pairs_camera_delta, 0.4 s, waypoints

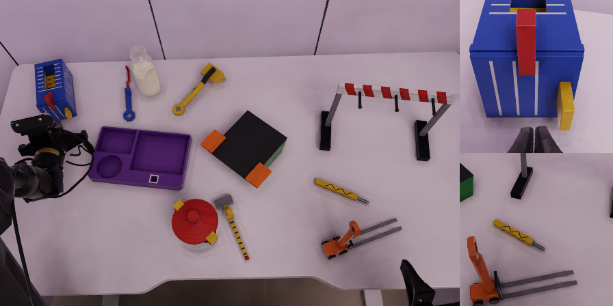R 306 159 571, -12 -55 83, 99 -13 5, 100. L -402 -61 935, -20 -56 81, 97 -23 9, 0. Camera 850, -3 -44 -90

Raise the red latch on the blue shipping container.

L: position x=-11 y=-23 z=+13 rotation rx=-0.1 ry=+0.0 rz=+0.0
